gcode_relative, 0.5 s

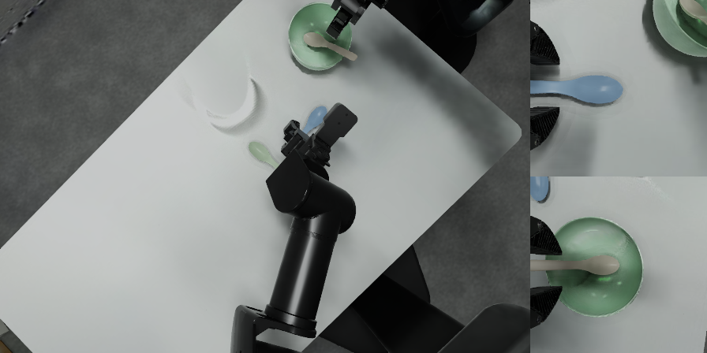R 473 -311 159, 9 -5 -99, 20 -98 6, 32. L 360 -124 26, 26 -37 -89, -96 -18 -21, 44. Camera 306 51 880, 5 -4 -100, -67 -74 0

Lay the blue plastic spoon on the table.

T1 G91 G1 X0.0 Y0.0 Z0.0 A0.0 B0.0 C0.0 S32.6
T2 G91 G1 X-9.0 Y14.2 Z67.1 A0.0 B-0.1 C-0.1 S44.3
